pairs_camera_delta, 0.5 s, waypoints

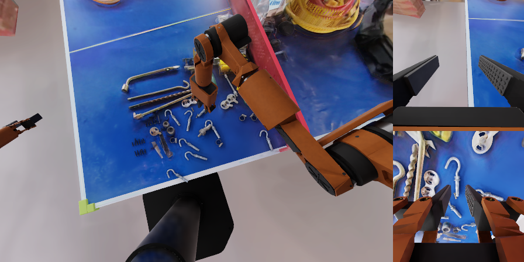R 28 -94 631, 4 22 97, 72 67 -18, 28. L -602 -41 562, -16 -50 85, 95 -31 -1, 72. Base. Camera 651, -5 -23 -97

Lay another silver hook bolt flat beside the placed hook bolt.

R: position x=+2 y=+5 z=+20 rotation rx=-0.6 ry=+0.7 rz=+0.2 grip=-1 | L: position x=+0 y=+0 z=+0 rotation rx=+0.1 ry=+0.0 rz=+0.0 | base forward=+0 left=+0 turn_left=+0.1
